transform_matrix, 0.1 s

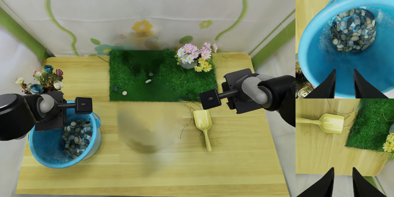R 391 -191 241, 15 0 -99, 96 25 14, 26. L 335 308 201, -4 9 -99, -98 -17 3, 25. Camera 219 35 731, 33 2 -95, 1 -100 -2
right matrix: -0.251 0.956 0.148 0.391 0.967 0.254 0.001 -0.191 -0.036 0.144 -0.989 0.241; gripper: 0.026
left matrix: 0.167 -0.985 -0.043 0.335 -0.981 -0.171 0.090 0.308 -0.097 0.027 -0.995 0.201; gripper: 0.025

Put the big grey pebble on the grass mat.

right matrix: -0.252 0.956 0.149 0.391 0.967 0.254 0.002 -0.191 -0.036 0.145 -0.989 0.241
left matrix: 0.131 -0.991 -0.010 0.323 -0.988 -0.132 0.082 0.322 -0.083 -0.001 -0.997 0.188; gripper: 0.026
